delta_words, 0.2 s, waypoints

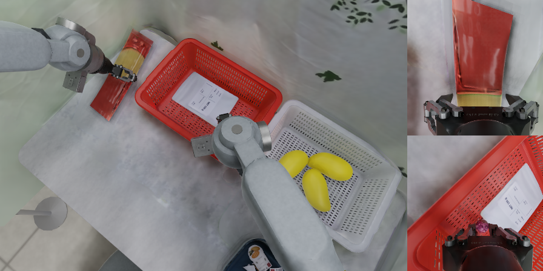R 64 727 264, -1 90 45, -22 -44 87, 25. L -261 756 455, 13 94 33, -93 0 37, 101. Camera 764, 1 95 31, 100 -1 0

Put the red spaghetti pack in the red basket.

R left 1 away 1 tipaway 0 close 25 L down 1 tipaway 0 open 1
